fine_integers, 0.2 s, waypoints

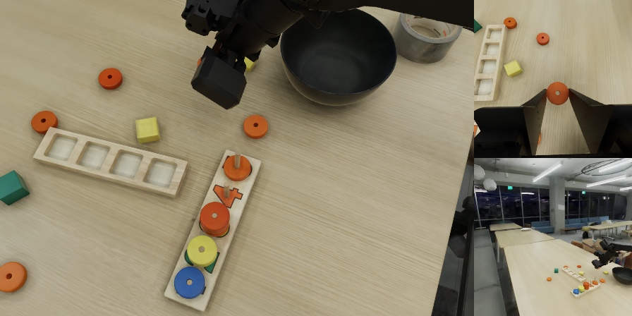R 530 -262 64, 54 -12 -83, -21 -98 0, 33. Camera 456 129 549, 4 -44 -89, -100 -9 -1
53014,-26188,6420,29354,-3189,8816,3252

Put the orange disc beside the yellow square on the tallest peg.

52557,-24894,6719,29584,-2321,8866,2661
